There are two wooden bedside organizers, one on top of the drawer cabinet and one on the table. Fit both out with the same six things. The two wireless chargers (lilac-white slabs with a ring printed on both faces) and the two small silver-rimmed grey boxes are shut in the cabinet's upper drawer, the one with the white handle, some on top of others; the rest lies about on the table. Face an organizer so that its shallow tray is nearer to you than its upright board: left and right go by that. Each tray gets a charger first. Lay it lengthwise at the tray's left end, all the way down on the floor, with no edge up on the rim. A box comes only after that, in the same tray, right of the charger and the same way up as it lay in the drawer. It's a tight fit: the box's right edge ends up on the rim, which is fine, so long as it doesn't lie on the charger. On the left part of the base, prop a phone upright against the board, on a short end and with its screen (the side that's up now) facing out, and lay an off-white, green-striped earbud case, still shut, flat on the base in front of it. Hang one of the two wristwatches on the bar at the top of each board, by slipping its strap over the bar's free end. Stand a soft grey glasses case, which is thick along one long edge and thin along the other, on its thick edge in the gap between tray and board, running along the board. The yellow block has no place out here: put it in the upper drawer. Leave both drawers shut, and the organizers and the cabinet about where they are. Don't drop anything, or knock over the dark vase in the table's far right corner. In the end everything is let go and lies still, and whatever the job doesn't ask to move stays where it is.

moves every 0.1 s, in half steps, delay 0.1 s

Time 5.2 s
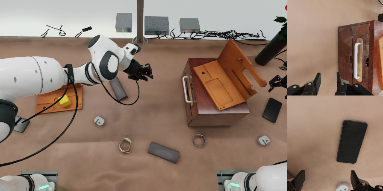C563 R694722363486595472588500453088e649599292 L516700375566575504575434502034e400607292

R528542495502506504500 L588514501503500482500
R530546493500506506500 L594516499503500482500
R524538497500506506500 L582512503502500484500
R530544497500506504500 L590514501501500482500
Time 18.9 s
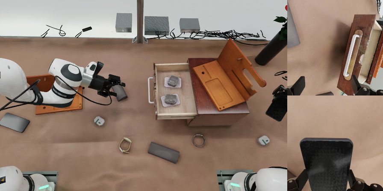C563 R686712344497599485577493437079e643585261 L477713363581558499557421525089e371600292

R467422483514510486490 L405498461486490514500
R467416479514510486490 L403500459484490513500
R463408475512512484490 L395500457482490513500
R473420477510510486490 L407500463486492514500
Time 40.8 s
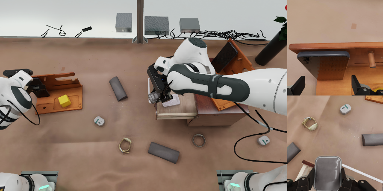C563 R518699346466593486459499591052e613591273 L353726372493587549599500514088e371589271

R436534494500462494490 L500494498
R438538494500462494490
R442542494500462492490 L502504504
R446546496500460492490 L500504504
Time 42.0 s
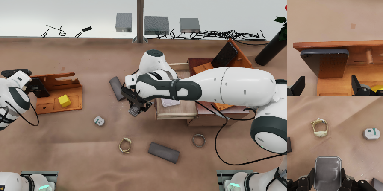C563 R493723337478592468415498553052e593610292 L353725371493587549599500513088e371588269

R470570507502460492490 L500504504
R480552511502472492490 L500504504
R484548513502474492490 L500504504
R490542516502476492490 L500504504
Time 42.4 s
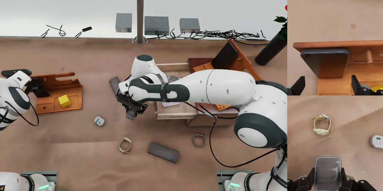C563 R489731336482592465409498540052e589618296 L353725371493587549599500514088e371588269

R494540514502476492490 L500504504
R496532514504480492490 L502504504
R498530514504484492490 L502502504
R500526512504484490490
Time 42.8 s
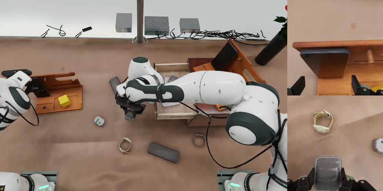C563 R487736336485592463405497532052e586623298 L353725371493587549599500514088e371589269

R502524512504486490490
R504524512504486490490
R504524512504486490490
R504524512504486490490
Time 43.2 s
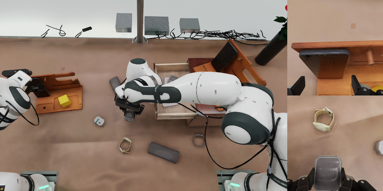C563 R486740336487592462404497526052e584627299 L353726372493587549599500514088e371589270

R504522512504488490490
R504516512504490490490
R506510512504494490490
R508506512504494490490
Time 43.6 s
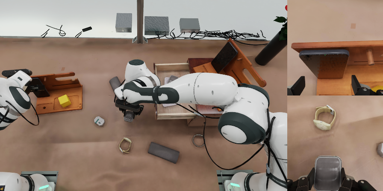C563 R485742336488592462403497523052e583629300 L353726372493587549599500514088e371589270

R510504512504496490490
R512504510504496490490
R508504508504498492490
R504504506502500492490
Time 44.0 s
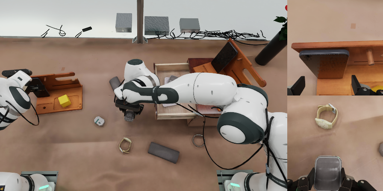C563 R486742337490592462402498520052e583630300 L353725372493587549599500514088e371589270

R502504504
R500502504
R500502504
hold
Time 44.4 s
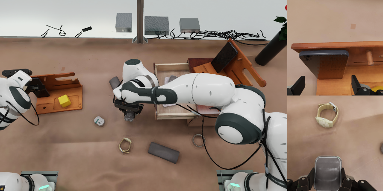C563 R486743338493592463402501520052e582631301 L353725372493587549599500514088e371589270

hold
hold
hold
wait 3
R502516498498500502490 L516492485498516504480
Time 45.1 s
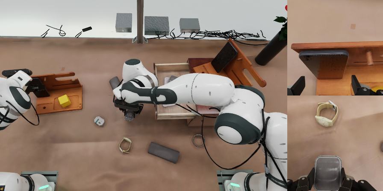C563 R486743338493593463402501521052e581632301 L353725372493587549599500514088e371589270

R502534498496500502490 L535486469498532506480
R502548498 L555480458496546508482
R500558500 L568472448496554506500
R496552504 L584468449496560504500
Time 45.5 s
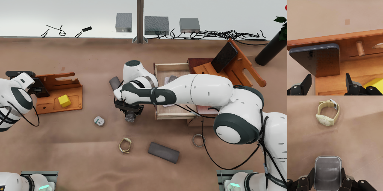C563 R488747337495592461402503521052e581634301 L358726368496588547600505499069e373588268

R490542508500500506490 L592464451496562502500
R488526508500498508490 L591468453496562502500
R488514510502498508490 L586474451496560502500
R488506508502498508520 L588478453496562504500
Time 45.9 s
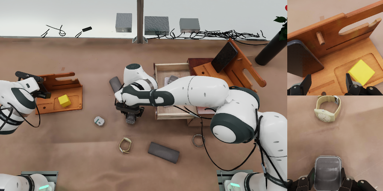C563 R488752337495592461402503521052e580637302 L370724363507589544595507470069e374586261

R490504508502498508520 L589482455496562504500
R492500508502498506520 L589486457496564504500
R492496510500498506513 L589488457496564504500
R496470516500498506500 L589490457496564504500
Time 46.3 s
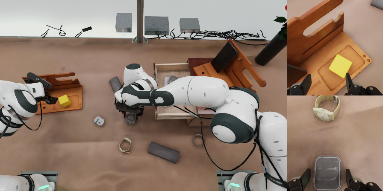C563 R487752338494592461402502521071e580637302 L383725359517591538583508445069e375586257

R501444522 L587490457496564506500
R508420510500508504514 L581490460496558504500
R516402494500516500514 L573490462498554504500
R521396479498522500513 L563490466498548504500
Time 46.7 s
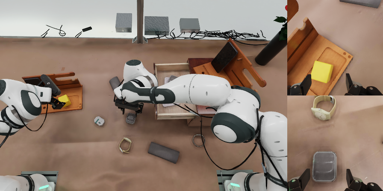C563 R486746341491593463403500523079e581635302 L393726355523592531567509426069e376586256

R529392461496528498500 L561490470498546504500
R537394453496532498500 L559492472498544502500
R541396453496534498500 L559494472496544502500
R537424459496526500500 L547490479498534500500
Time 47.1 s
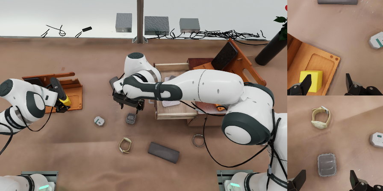C563 R486731341489593466406501535086e585625299 L401727351526593525551509415069e377586255

R543426467496528500500 L547492483498534502500
R545426473498530502500 L551494484498538502500
R549418479498534502500 L557498482496542502500
R541434479498528502500 L546498487496534502500
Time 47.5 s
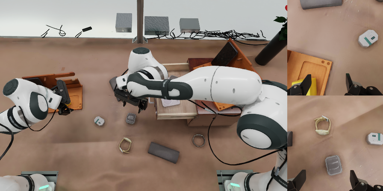C563 R490720339486594468411503546086e590614294 L407728348528594521538509408069e377586255

R550432486498528502500 L548504487496536502500
R556434492498532502500 L552508486494538502500
R560434498500534502500 L557514484494542504500
R570436506500534502500 L567520482494548504500
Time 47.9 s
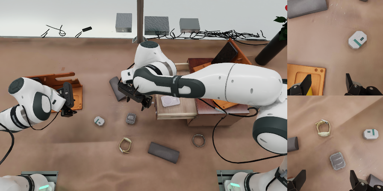C563 R495709339483594470418503557086e596607290 L413728345529594516524509403069e378586256

R576438510500534502500 L575526480492554506500
R578450514500534502500 L581532476492560506500
R577460518500532500500 L581536474492562506500
R577472520500532502500 L581538474492562506500
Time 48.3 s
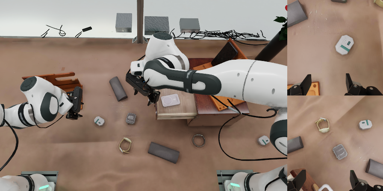C563 R504700344480595474427503568086e603600285 L423731341529596507500507400069e380587259

R575480520500532502500 L577540472492562508500
R575490522500532502500 L575542472492562508500
R575496522500532502500 L573542472492562508500
R573502522500532504500 L563540476492556506500
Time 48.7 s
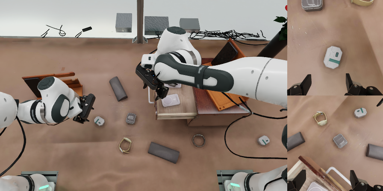C563 R514697350479595478437504577086e607597283 L434737336525597497471504404069e384589266

R573508520500532504500 L553536480492550506500
R573514518500532504500 L534526489492534504500
R574520514502532502500 L518514497494522502500
R574526510502530502500 L506506502496514502500
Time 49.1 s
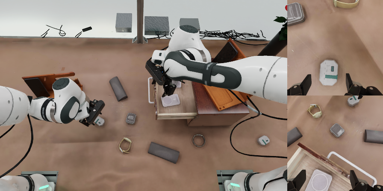C563 R524699357477596482448504585086e611595281 L442742333522597490453501412069e387591272

R572530504502530502500 L500500502496512502500
R572536498502532504500 L498498502496510502500
R570540494502532504500 L498498502496510502500
R552526488500524504500 L498500504498506502500
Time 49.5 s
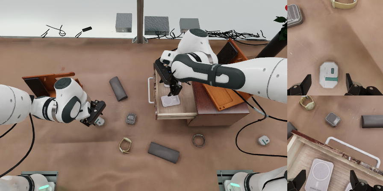C563 R533705361476596486459503591086e613594280 L442742332521597488451500413069e388592273

R549526481500522504500 L496500506
R541522479502522504500 L498502504
R541524477502522504500
R535516477502518504500
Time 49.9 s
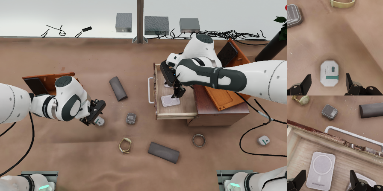C563 R539710361476596489467503594086e615593280 L442742333521597487449500414069e387592273

R531512477502516504500
R529508477502516504500
R527508477502514504500
R527508477500514504500
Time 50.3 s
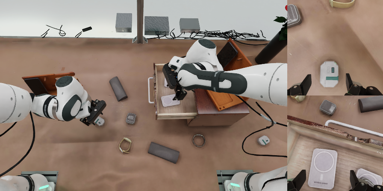C563 R542714360476597491472502596086e615592279 L442742333520597487448499414069e388592274

R527508479500514504500
R525508479502514504500
R525508481502514504500
R521502481502512504500
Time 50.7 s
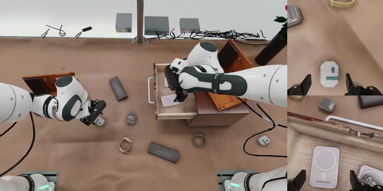C563 R544716359476597491475502597086e616592278 L442742333520597487448499414069e388592274

R519498481500510504500
R517494483500508506500
R514492484502508506500
R514492484502506506500
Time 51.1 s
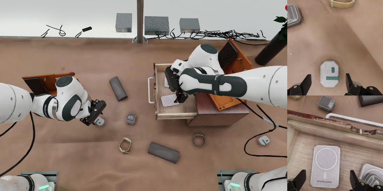C563 R544717359476597492477503597086e616592278 L442742333520597487448499414069e388592274

R514492484502506504500
R514492484
R510494488
R506498492
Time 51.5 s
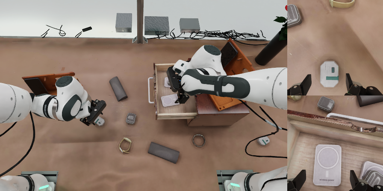C563 R546716357474596493480502598086e617591276 L442742333520597487449499414069e388592274

hold
R498504502
R496504504
R494504504
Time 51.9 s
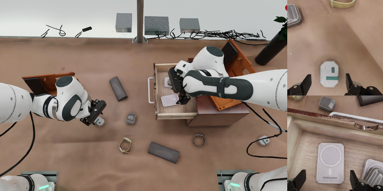C563 R547716356474596494480501598086e618590274 L442742333520597487449499414069e388592274

R494504504
R494504504
R496504506
R496504506
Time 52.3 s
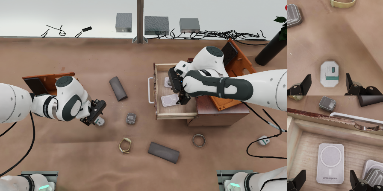C563 R547716356474596494480501598086e617590275 L442742333520597487449499414069e388592274

R496504506
R496504506
R496504506
R486522504 L500522500500502500500
R478540499502502500500 L500544500500506500500
R474552499 L500560500
R476558495 L500572498
R484548496 L502566498
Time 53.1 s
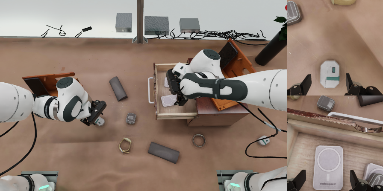C563 R544721356473596495480500598086e616591277 L442745333520597488449500414069e389593276

R488534496 L504554500
R492516498 L506536502
R492502498 L508520504
R492496498 L508512504
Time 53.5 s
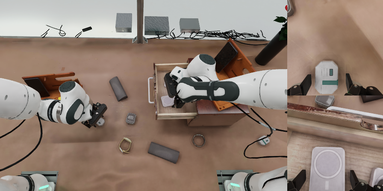C563 R543727356474596494481501598086e614593281 L441752333520597487449499414069e391596281

R492494498 L506508502
R494496498 L504508500500504498460
R494496498 L504510500500504498460
R496496498 L504510500500504498460
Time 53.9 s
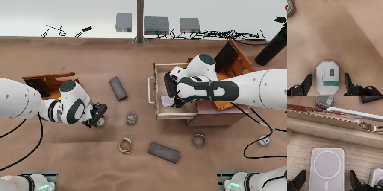C563 R543727356473596494481500598086e614594281 L442752333520597488448500414059e391596282

R498496498 L502508500498502498460
L502508500498500498460
L500508500498500498460
R504498500 L500508500498498498460
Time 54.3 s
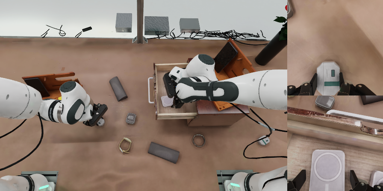C563 R542726356473596494480500598086e613594281 L442752333520597488447500415044e391597282

L500508500
L500508500
L500508500
L500508500
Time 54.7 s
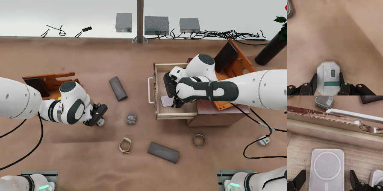C563 R543726356474596495481500598086e613594281 L442752333520597487447500415044e391597282

R500498498500502500460 L500508500
R502498498500500500460 L500508500
R502498498500500500460 L500508500
R502498498500500500460 L500508500
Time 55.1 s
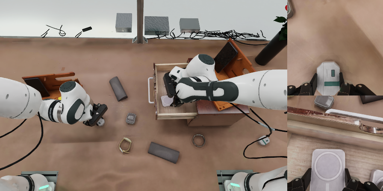C563 R542726356474596495481500598066e613594281 L442752333520597487447500415044e391597282

R502498498500500500460 L500508500
R502498498500500500460 L500508500
L500508500
L500508500
L500508500
L500508500
L500498500
L500490500
R506490498 L492460500498496500490
R510482498 L482432501498492500490
R514480498 L478418499498492500490
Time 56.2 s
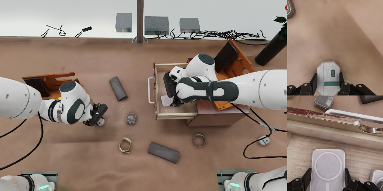C563 R542726356473596495481500598066e614593280 L442752333520597487447500415044e390596282

R526454495498502498490 L450396498498484500490
R540430491498506498490 L424382496500478500490
R544410487498520500490 L410390493500474502490
R546398485500532500490 L404402487500476502490
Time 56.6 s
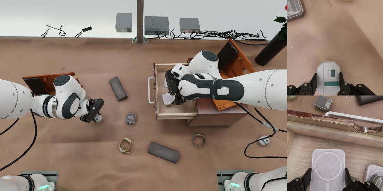C563 R544720357473596495484500599066e616591277 L438743337522597488451500413044e387593276

R541420483500528500490 L425426480500480502490
R541424481500532498490 L431438478498482502490
R543428483500536498490 L433444480498482502490
R538446489500530498490 L445452480498484500490
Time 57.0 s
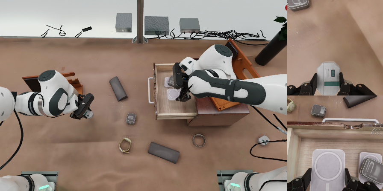C563 R548706356470596500501500600066e622587266 L428735338522597490458501409044e382589267

R546440493502532496490 L436450484498482500490
R552432496502536496490 L432450486498480500490
R548446497502530494490 L443452482498484500490
R556438500502532494490 L436452484500482500490
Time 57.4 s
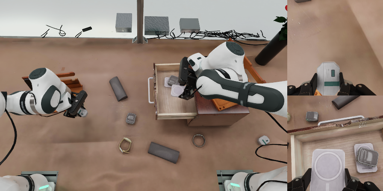C563 R552696355469595506519500598066e627585258 L420733340523597491464500407044e380587263

R562434502502536494490 L432454484500482500490
R556448504502530494490 L443458482500486500490
R564446506502532494490 L434458484498484500490
R572446508502538494490 L428458486498484500490
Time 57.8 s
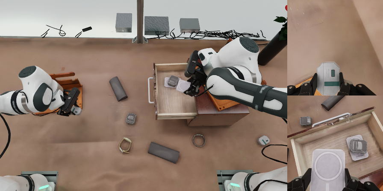C563 R558687356470595511536501593066e631584250 L412730341523597493470500404044e378587261

R580452512502540494490 L418460489498484500490
R586456515502540494490 L412462491500484500490
R588470517502538494490 L408466491500484502490
R589480519502538494490 L410468489500484502490
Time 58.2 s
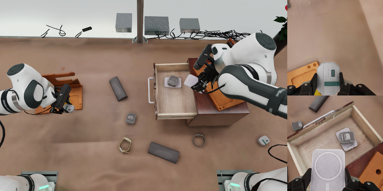C563 R567679357471594517555502584066e634584243 L402729344524597495479500402044e375586259

R589494521502536494490 L412472489500484502490
R589504521502536494490 L414474491500484500490
R587516523504536494490 L416478491498484500490
R585522525504538494490 L416480493498484500490
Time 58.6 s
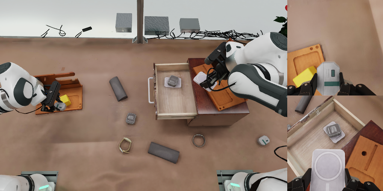C563 R578678360474594521570503572066e635584238 L390729347524597497488500401044e373586259

R583530523506538492490 L418486495498486500490
R579536520506538492490 L420492500498486500490
R576540516506538494490 L424500504498486500490
R572544512506536494490 L424508510498484500490
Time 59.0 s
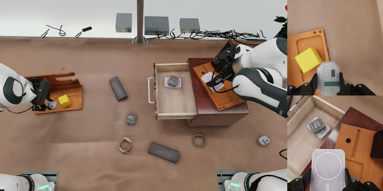C563 R588683362479594525583504556066e635585237 L378729348525597500496501400044e371586260

R566546506506534494490 L425518518498484500490
R562546502506532492490 L427526524498484500490
R544530501506522492490 L449520518498488500490
R528514503506512492490 L457522519498488500490
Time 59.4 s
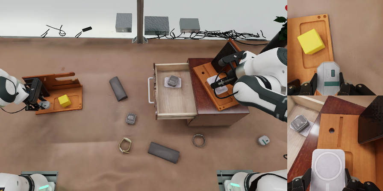C563 R598692362484594529592504539066e634585237 L365732350524597501504500400044e369587264

R516498506506504492490 L465520519500488500490
R512492508506502492490 L467518519500488498490
R512490508506500492490 L476510515500490498490
R512490508506500492490 L480508513502492498490
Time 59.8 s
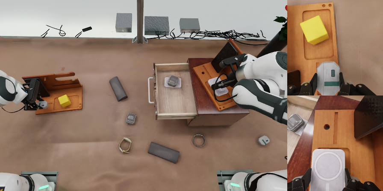C563 R598693362484594530593504537066e633585236 L361736352523597501508499400044e368589270

R510492506504500494490 L482506513502492498490
R506496504 L484506512502492498490
L486506510502492498490
L486506510502494498490
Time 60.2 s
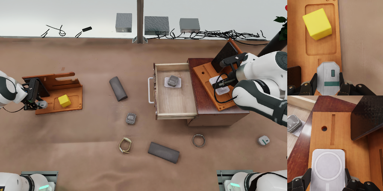C563 R600692363487594532593501537066e633585236 L359739353523597502511499401044e367590273

L486506510502494498490
L486504510502494498490
L488500508502494498490
L492494506
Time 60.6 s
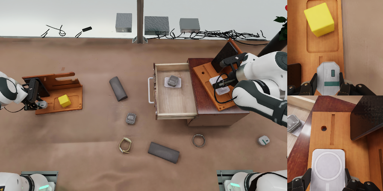C563 R600692363487594532593500537066e632585236 L357742354523597502513499401044e367591276

L494490504
L496488504
L496488504
L496488504
